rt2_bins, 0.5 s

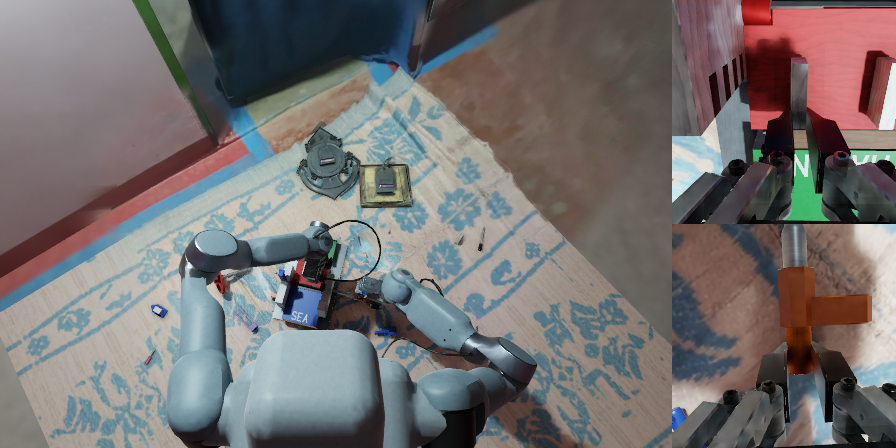R 326 -130 44, 6 23 -97, 97 -24 1, 16. L 428 38 68, -1 -1 -100, 23 97 -1, 9. Camera 48 -24 1555, 35 0 -94, 0 -100 0

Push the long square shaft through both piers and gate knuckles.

0 130 135 128 128 128 128 227 128 128 128 128 128 128 255
